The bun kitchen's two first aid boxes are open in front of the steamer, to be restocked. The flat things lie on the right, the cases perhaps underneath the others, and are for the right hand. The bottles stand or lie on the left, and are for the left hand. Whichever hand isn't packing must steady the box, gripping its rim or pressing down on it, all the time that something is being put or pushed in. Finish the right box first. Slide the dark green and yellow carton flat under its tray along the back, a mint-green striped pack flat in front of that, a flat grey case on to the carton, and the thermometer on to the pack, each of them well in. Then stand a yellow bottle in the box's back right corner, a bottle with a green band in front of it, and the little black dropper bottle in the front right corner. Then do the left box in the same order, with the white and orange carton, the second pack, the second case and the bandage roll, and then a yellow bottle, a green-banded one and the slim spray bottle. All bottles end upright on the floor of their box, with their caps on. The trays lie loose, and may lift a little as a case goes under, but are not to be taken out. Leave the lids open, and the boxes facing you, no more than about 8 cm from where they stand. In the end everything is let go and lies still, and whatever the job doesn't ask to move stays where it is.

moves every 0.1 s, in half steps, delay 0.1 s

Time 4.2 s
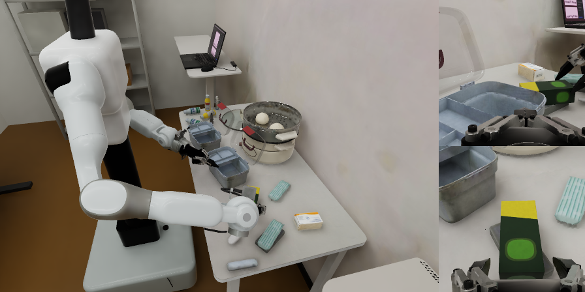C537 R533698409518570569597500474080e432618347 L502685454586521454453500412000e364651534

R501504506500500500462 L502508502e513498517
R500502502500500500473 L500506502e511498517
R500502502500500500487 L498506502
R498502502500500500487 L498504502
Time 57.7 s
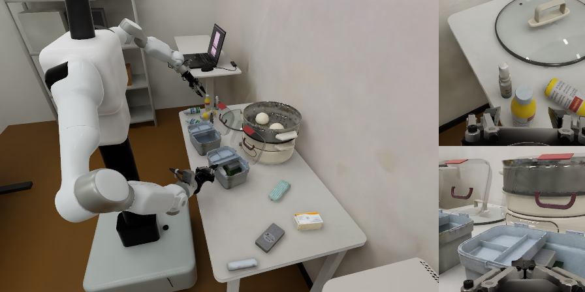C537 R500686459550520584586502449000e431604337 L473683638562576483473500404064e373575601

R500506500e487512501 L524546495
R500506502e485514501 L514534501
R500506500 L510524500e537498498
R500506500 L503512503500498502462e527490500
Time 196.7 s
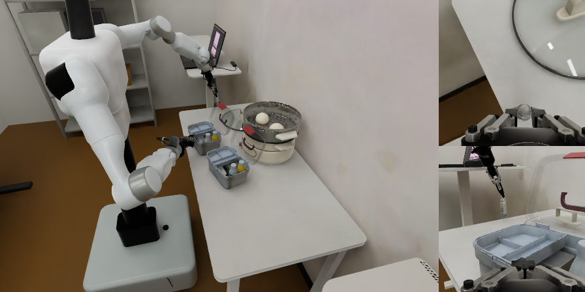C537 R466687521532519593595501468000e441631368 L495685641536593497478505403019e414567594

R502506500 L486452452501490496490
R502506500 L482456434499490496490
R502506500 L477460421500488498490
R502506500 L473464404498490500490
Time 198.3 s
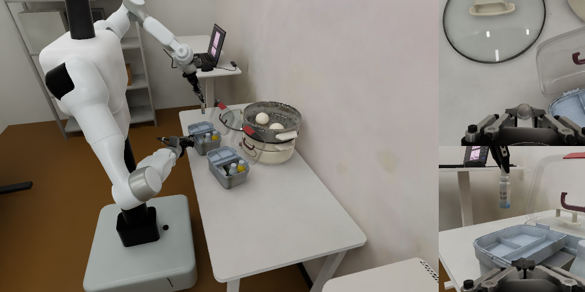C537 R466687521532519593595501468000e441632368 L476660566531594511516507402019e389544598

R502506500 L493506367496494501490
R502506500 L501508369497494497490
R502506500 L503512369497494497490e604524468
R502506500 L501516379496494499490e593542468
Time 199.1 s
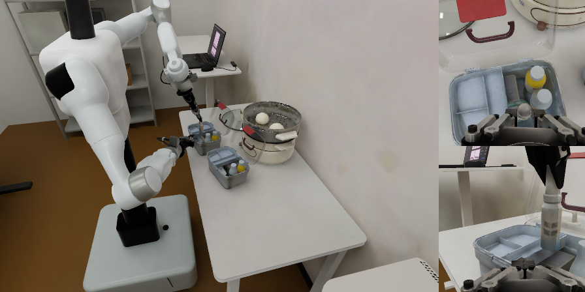C537 R466687521532519593595501468000e441632368 L477663519532594511528502404019e427546584

R502506500 L503508462
R502506500 L502502482
R502506500 L501500496e500510502
R502506500
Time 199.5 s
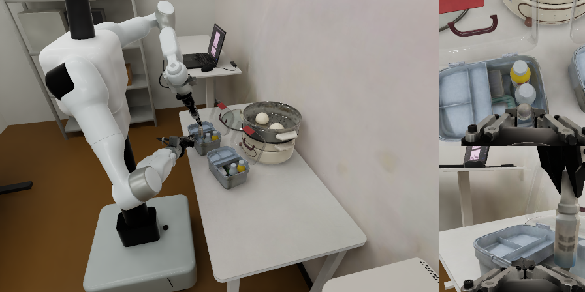C537 R466687521532519593595501468000e441632368 L477664513533594511529501404019e431552582

R502506500
R502506500
R502506500
R502506500
R502506500
R502506500
R502506500
R502506500
R502506500
R502506500
R502506500 L500512498498498500490
R502506500 L501522496
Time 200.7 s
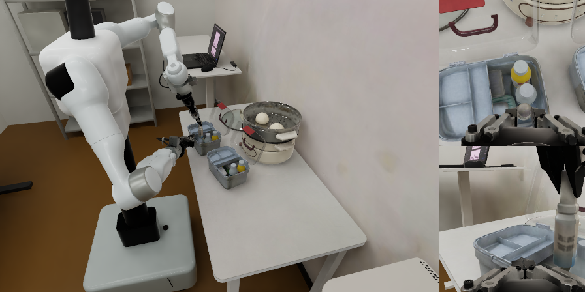C537 R466687521532519593595501468000e441632368 L477665513532594511529501404019e431553582

R502506500 L501538496497498503490
R502506500 L501550496e505554503
R502506500 L500556498e505564503
R502506500 L497558493
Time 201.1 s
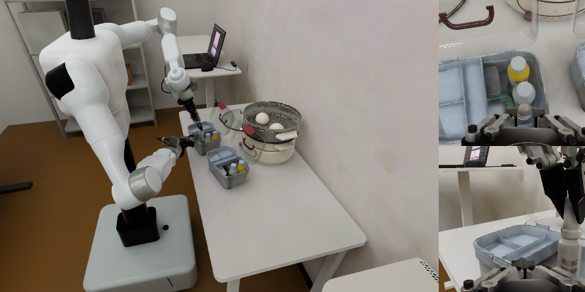C537 R466687521532519593595501468000e441632368 L478673512532594509529500404019e432560582

R502506500 L502552492
R502506500 L501546494
R502506500 L500540498e505536495
R502506500 L500534498500498502490e503534497
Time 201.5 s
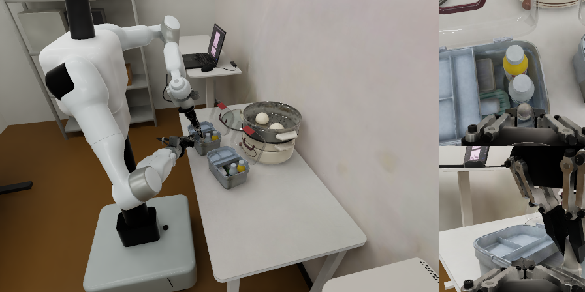C537 R466687521532519593595501468000e441632368 L478682511531594509529499404019e435568580

R502506500 L498528498
R502506500 L503522497
R502506500 L501518496
R502506500 L500516498
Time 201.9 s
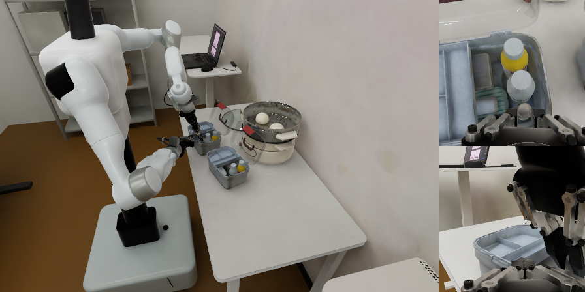C537 R466687521532519593595501468000e441632368 L478688511531595509530499405019e435572580

R502506500 L498510498500498500514
R502506500 L500504498500498500509
R502506500 L498502498500500500505
R502506500
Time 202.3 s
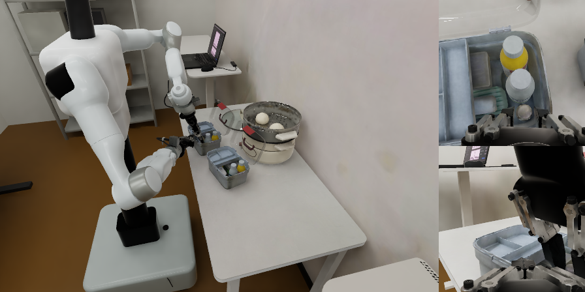C537 R466687521532519593595501468000e441632368 L478689510531595509531499405028e436573579

R502506500
R502506500
R502506500
R502506500
R502506500
R502506500
R502506500
R502506500
R502506500
R502506500
R502506500
R502506500 L498482500
R502506500 L496464499
R502506500 L496442499
R502506500 L495432497
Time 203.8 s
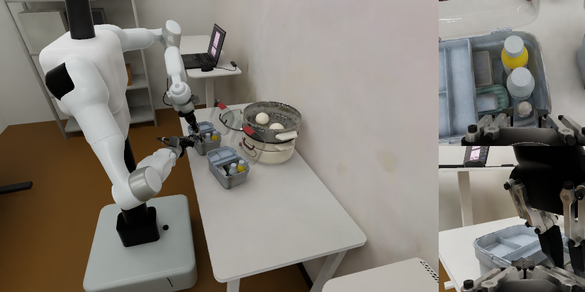C537 R466687521532519593595501468000e441632368 L477685510530595510531500405027e435572580

R502506500 L495428495e477480519
R502506500 L495428495e477482519
R502490498 L484432500
R501474496 L472436506
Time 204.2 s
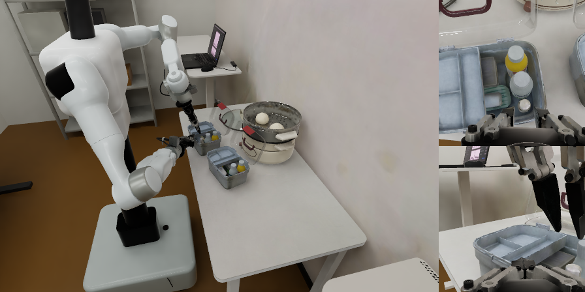C537 R466687521532519593595501468000e441632368 L475674510530595510531500405027e432567583

R496456481 L456438513
R495440468 L447434517
R487432466 L443446524
R481430467 L447460527
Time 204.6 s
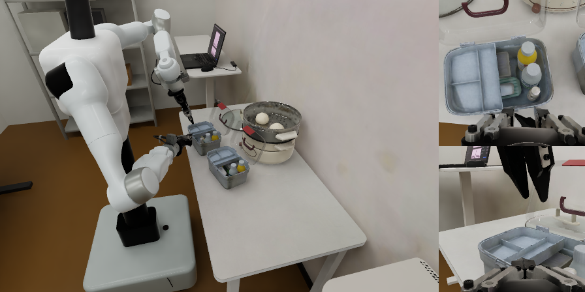C537 R464683517531522593595502468000e441628363 L467661513530595510531500405027e423562588

R470426462 L458474523
R467426458e473464445 L472480516
R469440454e469464448 L488490510
R474450453 L497496503
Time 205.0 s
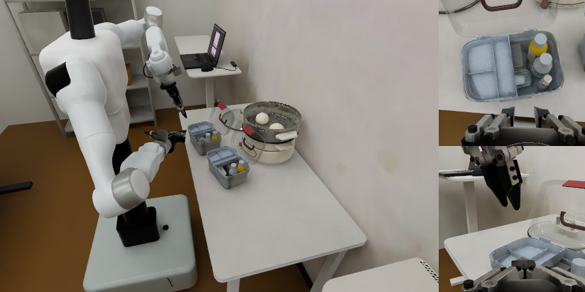C537 R457671507531521593595501468000e438620352 L458655517530595509531499405027e413559594

R484462464 Le503480497
R489468475 Le503478497
R498476491 L502496502
R502480500
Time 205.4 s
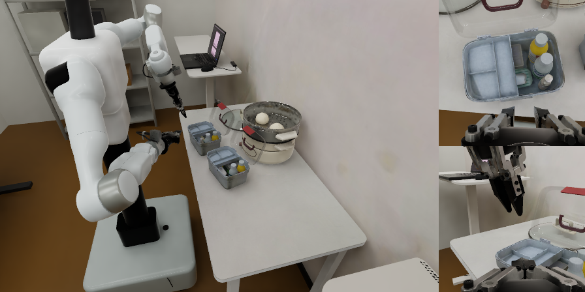C537 R453667500531522593595501468000e434615345 L458655517531595509531499405027e412557594

R505480505
R505480507506500499500
R505480507506500499500
R506484508
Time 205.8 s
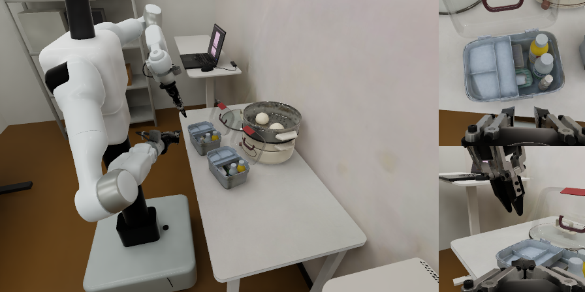C537 R453666500531521593595502468000e434614345 L458655518531595509531499405027e412557594

R505488505
R503490505
R502494502
R502496502
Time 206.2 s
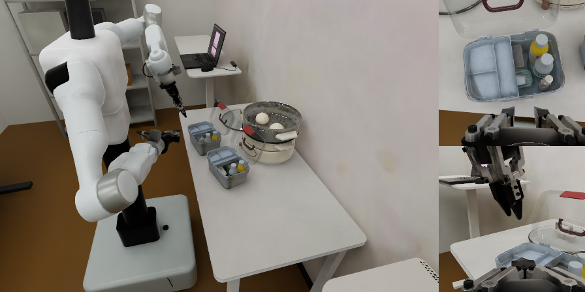C537 R453665500531520593595502468000e434614345 L458654518531595509531499405027e412557594

hold
hold
hold
hold
